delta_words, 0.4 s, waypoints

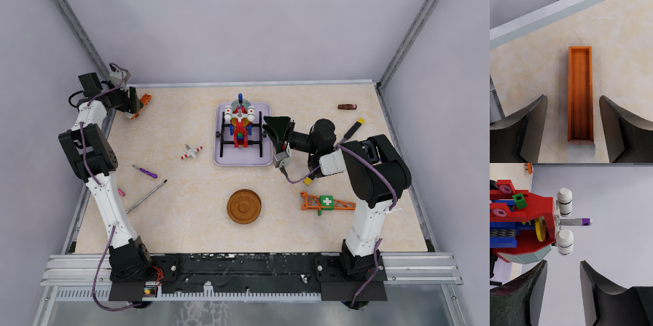R 52 689 529, -96 -1 29, 2 -100 0, 38. L -470 806 745, 33 53 78, 91 3 -40, 59. Camera 855, -2 87 49, 100 2 0

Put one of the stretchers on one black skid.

R right 0 tipaway 0 close 1 L right 7 down 20 tipnear 2 tipright 1 close 1
